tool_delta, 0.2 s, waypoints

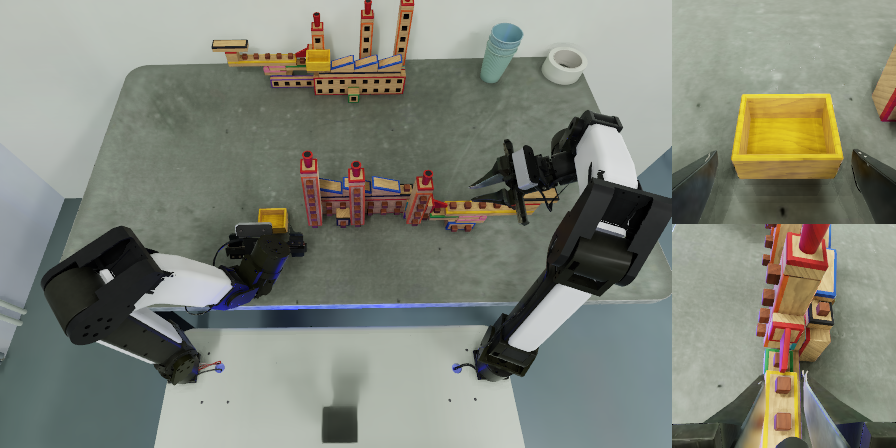R 272 670 434, -77 63 9, -3 -18 98, 21. L -159 790 414, -1 50 87, 100 0 2, 83. Camera 823, -1 88 48, 100 1 0

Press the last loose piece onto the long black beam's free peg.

R500500500500500500501 L501502508499501500501
